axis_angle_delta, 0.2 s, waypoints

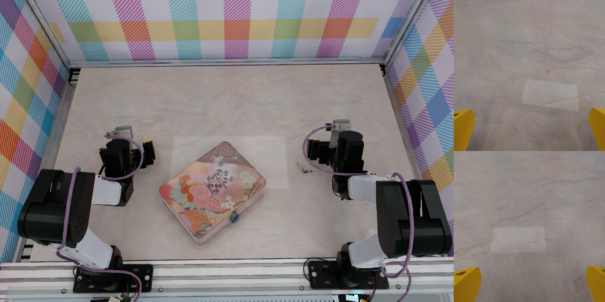R 372 -302 59, 84 -1 -54, -1 -100 0, 85. L 377 301 46, 86 12 -49, 14 -99 1, 94. Camera -155 4 943, 49 0 -87, -1 -100 -1

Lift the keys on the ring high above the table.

right position: -1.5 3.0 1.5; rotation: -0.26 0.82 0.52 22.5; gripper: 6.8
